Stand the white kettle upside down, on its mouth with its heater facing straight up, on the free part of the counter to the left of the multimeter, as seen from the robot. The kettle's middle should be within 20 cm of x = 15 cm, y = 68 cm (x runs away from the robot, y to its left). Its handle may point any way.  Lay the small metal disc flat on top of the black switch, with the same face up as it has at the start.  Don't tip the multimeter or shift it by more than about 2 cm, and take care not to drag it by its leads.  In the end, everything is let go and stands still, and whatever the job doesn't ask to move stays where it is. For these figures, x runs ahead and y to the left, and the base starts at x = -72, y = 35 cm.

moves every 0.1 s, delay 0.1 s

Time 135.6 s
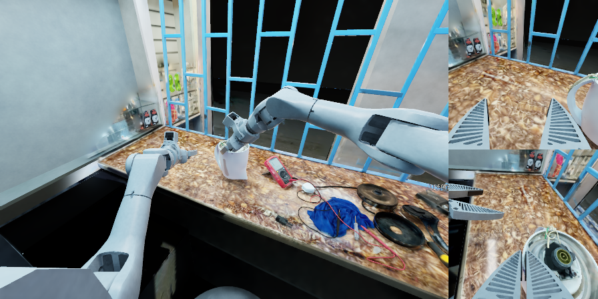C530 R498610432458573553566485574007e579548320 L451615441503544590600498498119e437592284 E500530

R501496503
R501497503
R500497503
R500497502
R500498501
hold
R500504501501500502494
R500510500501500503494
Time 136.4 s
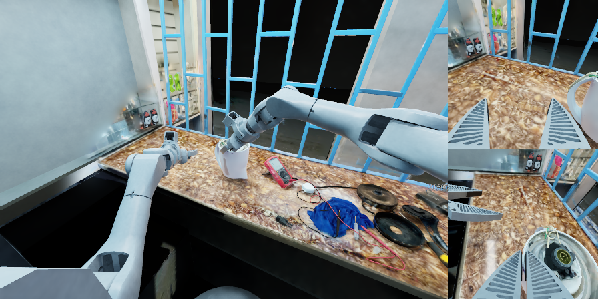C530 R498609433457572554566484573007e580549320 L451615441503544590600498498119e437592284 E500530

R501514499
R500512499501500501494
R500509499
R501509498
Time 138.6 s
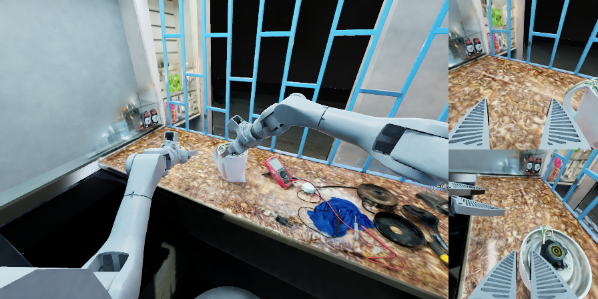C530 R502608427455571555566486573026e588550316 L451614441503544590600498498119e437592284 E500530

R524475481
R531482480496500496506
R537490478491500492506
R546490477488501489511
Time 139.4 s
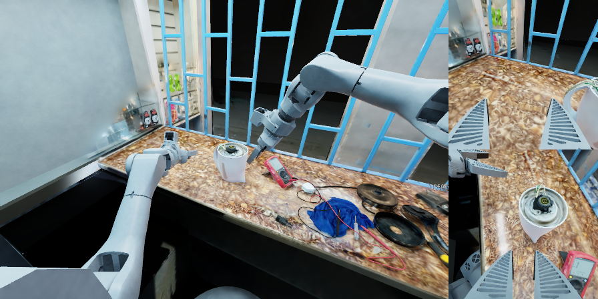C530 R535605405474592530564493576045e597533317 L451614441503544590600498498119e437592284 E500530

R551505484488501489505e499461504
R545504493491501491500
R543513494492500491500
R541524491491500491500
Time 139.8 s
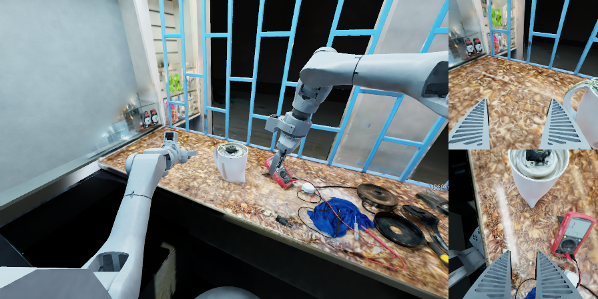C530 R556613396489599512565498576049e596524318 L451614441503544590600498498119e437592284 E500530

R538528492490500491500
R529531495492500493500e484502507
R520532498495499495500e487507505
R508533501
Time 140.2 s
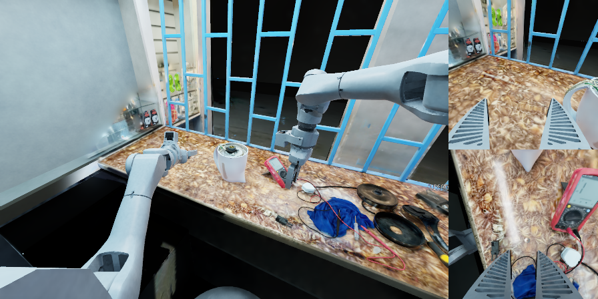C530 R570627392500600499565501576049e592525320 L451614441503544590600498498119e437592284 E500530

R502538501
R501533500
R498525501
R497512502
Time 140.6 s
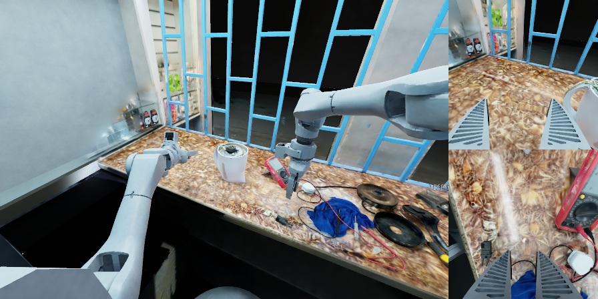C530 R571639392501600498565501576049e590531321 L451614441503544590600498498119e437592284 E500530

R498504502
R498499503
R498499503
R498499503
R498499503
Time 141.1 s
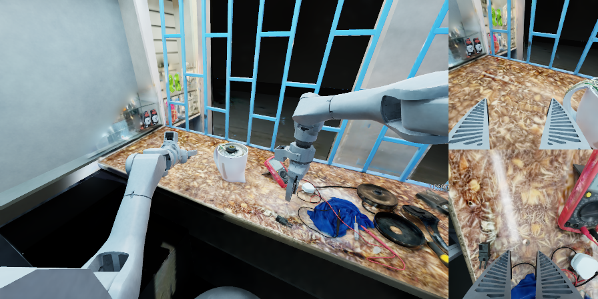C530 R571640391500600498565501576049e589532321 L451614441503544590600498498119e437592284 E500530

R499499502
hold
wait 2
R499506503501500500492
R499513505500500500492
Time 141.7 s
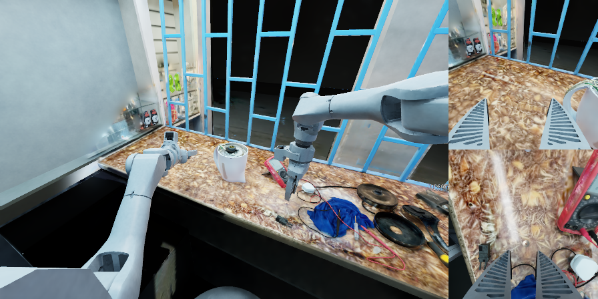C530 R570641393500600500564500577045e588534321 L451614441503544590600498498119e437592284 E500530

R499521504500500500484
R499526504500500500489
R499523501499500500492
R498519499
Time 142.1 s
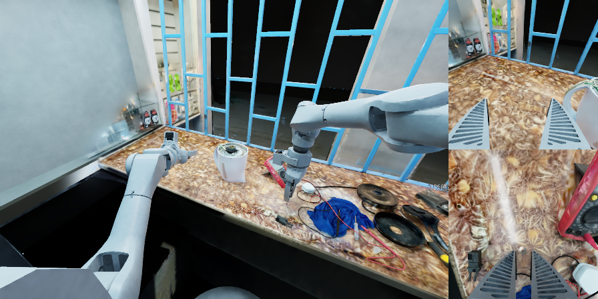C530 R570649395500600500565500576028e585538321 L451614441503544590600498498119e437592284 E500530

R500514498
R501510498
R501505498
R501502498
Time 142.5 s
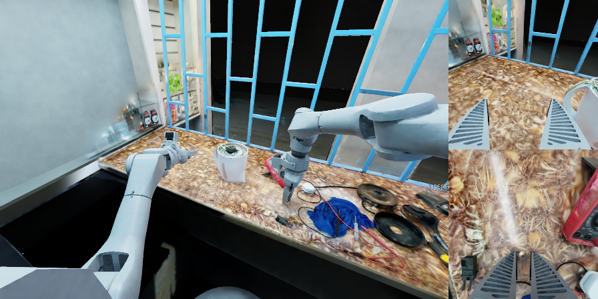C530 R570653395500600499564501576026e582542321 L451614441503544590600498498119e437592284 E500530

R501501498
R501501498
R501501498
R501501498
R501501499
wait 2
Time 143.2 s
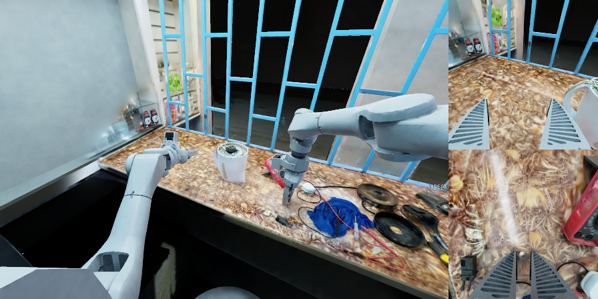C530 R570653395500600499564501577026e582542321 L451614441503544590600498498119e437592284 E500530

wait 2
R501501499
R501502499
R501502499
R500502499
R500502499500500500495
R500502499500500500495
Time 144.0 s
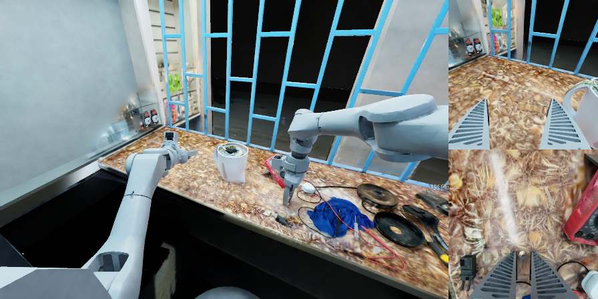C530 R570653395501600499564500577024e582542321 L451614441503544590600498498119e437592284 E500530

R499502499500500500495
R499501499500500500495
R499501499500500500495
R500499500500501501495
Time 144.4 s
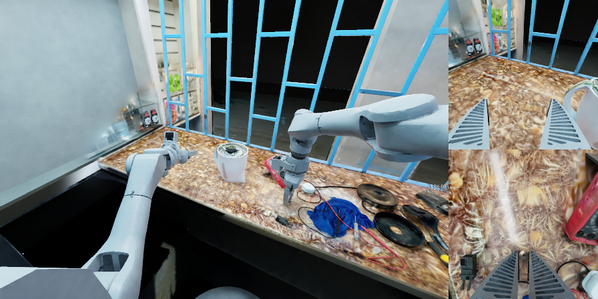C530 R570653394501600499564500577017e583542321 L451614441503544590600498498119e437592284 E500530

R499498500500501501495
R499499500500500500495
R497499500500500500495
R497499500500500501495
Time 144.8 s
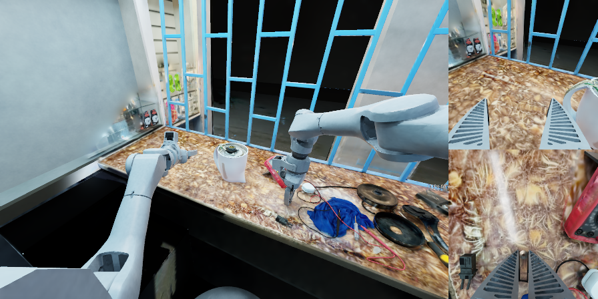C530 R571653394501600499565500576015e583542321 L451614441503544590600498498119e437592284 E500530

R498499500500500501509
R498499500
R498492500
R498485501
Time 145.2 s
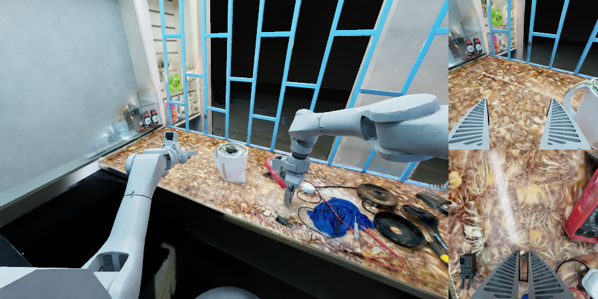C530 R570653394500600499564501577015e584541321 L451614441503544590600498498119e437592284 E500530

R500481502
R501481501
R501488501
R502495501
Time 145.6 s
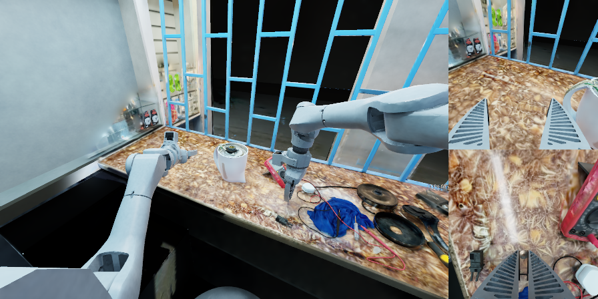C530 R570646394500600499564501577015e585537321 L451614441503544590600498498119e437592284 E500530

hold
hold
hold
hold
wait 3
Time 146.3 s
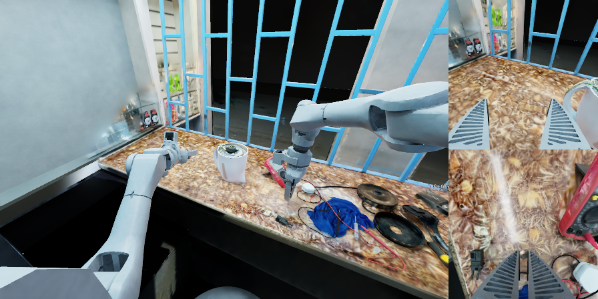C530 R570646394500600499564501576015e586537321 L451614441503544590600498498119e437592284 E500530

hold
R496500493
R492499487
R486498481
R485498477
R484499473
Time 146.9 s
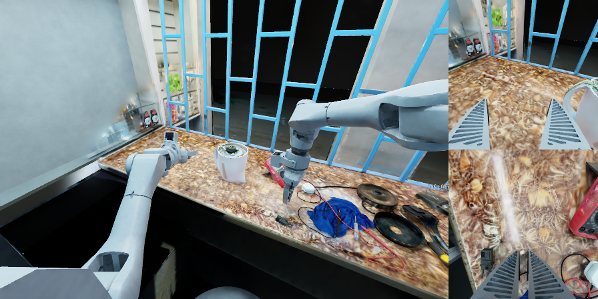C530 R565646387500600499564501576015e591536319 L451614441503544590600498498119e437592284 E500530

R485501473
R485503471e512497495
R485504471e510496496
R488500481
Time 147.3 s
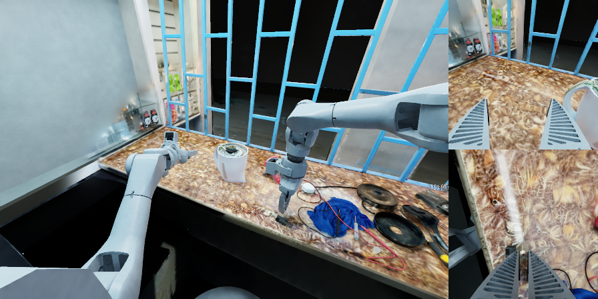C530 R558647375500600499565501576015e595536317 L451614441503544590600498498119e437592284 E500530

R490500485
R495502490
R499502496e501495500
Re500494501
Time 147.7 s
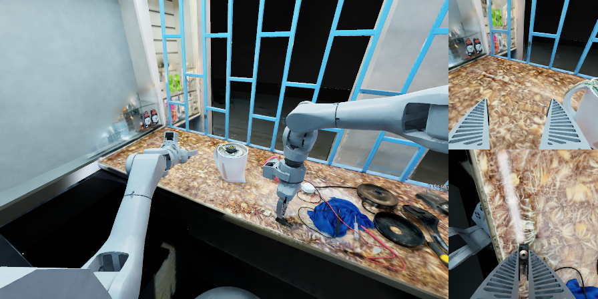C530 R556647370500600498565501576015e597535316 L451614441503544590600498498119e437592284 E500530

R497497506
R497499505
R498500503
R499500502
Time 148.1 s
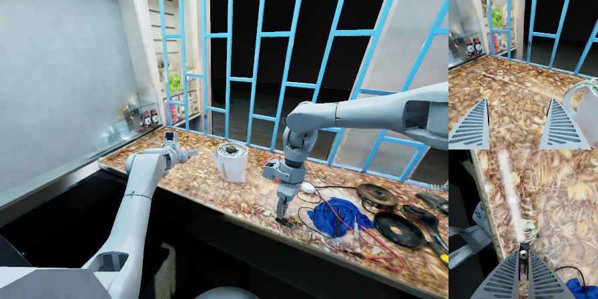C530 R556646371500600499564501576015e597534317 L451614441503544590600498498119e437592284 E500530

hold
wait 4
R499503501
R499507502
R500508500
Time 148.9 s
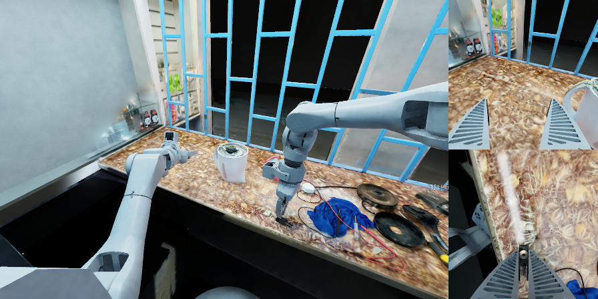C530 R555647372500600499565501576015e597534317 L451614441503544590600498498119e437592284 E500530

R502508500e498491503
R503505500e499490503
R499497506
R500500500500500500500 B500500500
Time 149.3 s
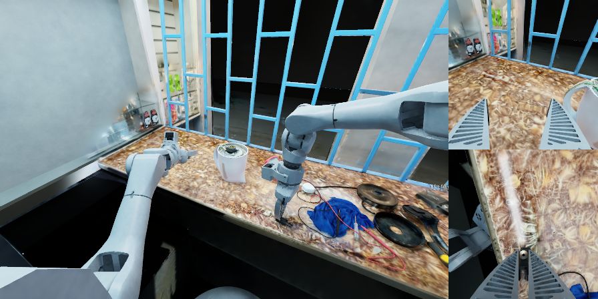C530 R555649372500600499565501576015e596534317 L451614441503544590600498498119e437592284 E500530

R500500500
hold
R501501499
hold
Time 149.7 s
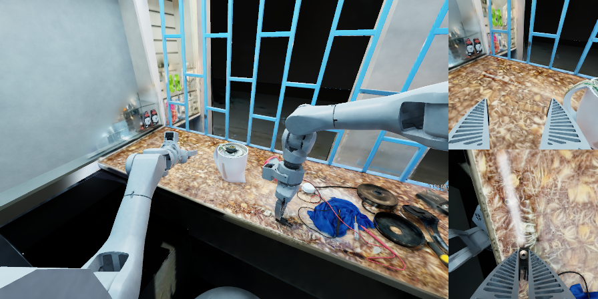C530 R555648372499600499565501576015e596534317 L451614441503544590600498498119e437592284 E500530

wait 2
R501501499500500499514
R501501499500500499512
R500501498499500500507
hold
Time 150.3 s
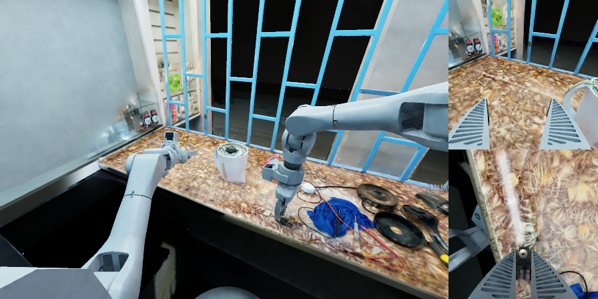C530 R554649371499600498565502576026e596535317 L451614441503544590600498498119e437592284 E500530

R502500501
R502500501
R501493501
R501486500
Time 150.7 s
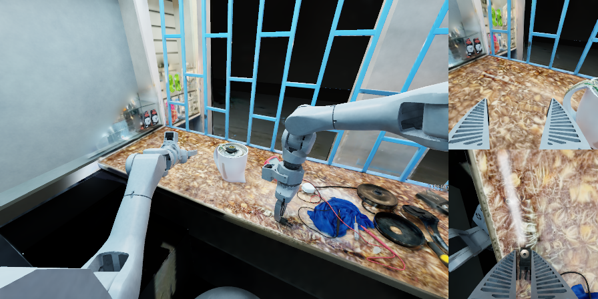C530 R555648372500600499565501576026e596533317 L451614441503544590600498498119e437592284 E500530

R501477500
R501471500e506471501
R509469499500500501510e511465497
R514465505502499501510
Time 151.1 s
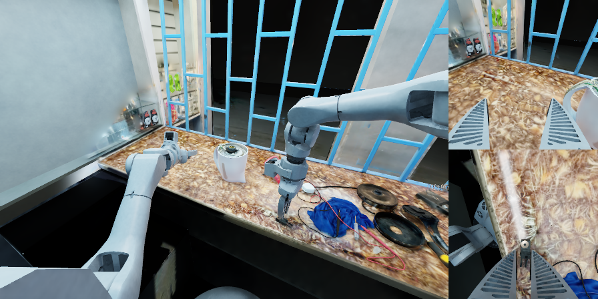C530 R558640370500600497565502576030e599527316 L451614441503544590600498498119e437592284 E500530

R521467502502500501516
R527470500501500500512
R523477499500500500510e513473490
R515483500501500500506e508474493
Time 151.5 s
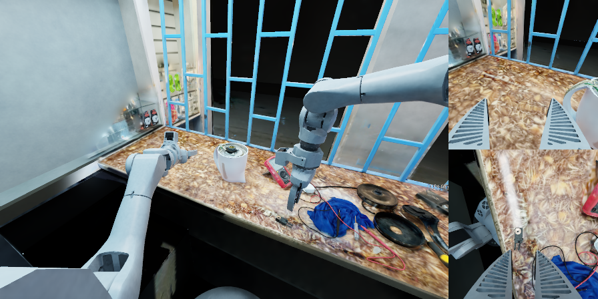C530 R568630369501600497565502576047e604518313 L451614441503544590600498498119e437592284 E500530

R502486505
R497493503
R498499500
R498500499
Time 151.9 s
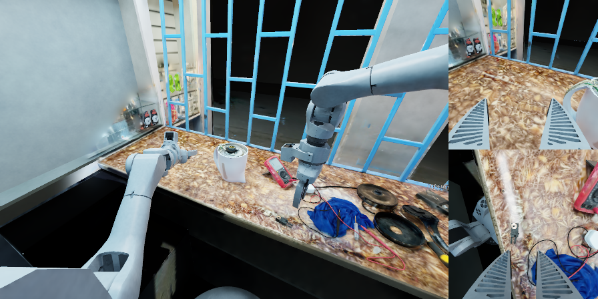C530 R569626370500600499565500576049e606513312 L451614441503544590600498498119e437592284 E500530

R498500499
R498500499
R498500499
hold
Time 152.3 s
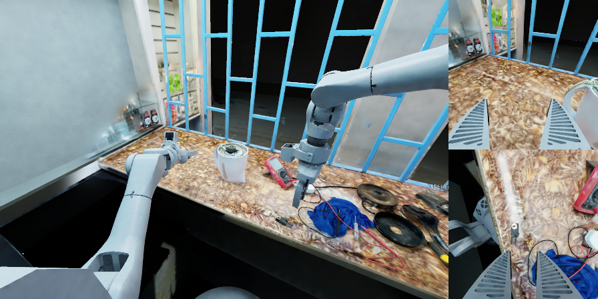C530 R569626370500600499565500576049e606513311 L451614441503544590600498498119e437592284 E500530

hold
hold
hold
hold
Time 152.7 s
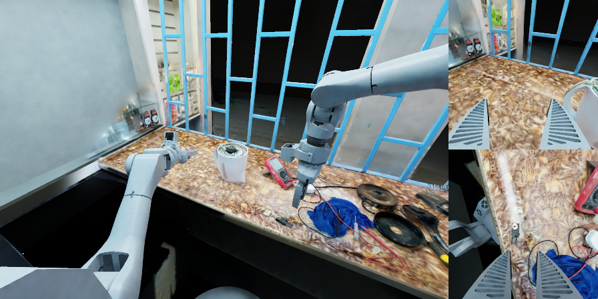C530 R568626370500600499564501576049e606513311 L451614441503544590600498498119e437592284 E500530

hold
hold
hold
hold
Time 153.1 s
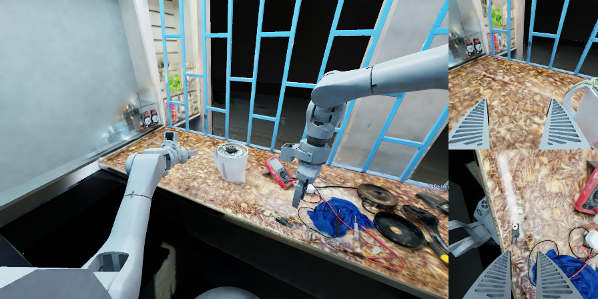C530 R568626370500600499564501576049e606513311 L451614441503544590600498498119e437592284 E500530

done
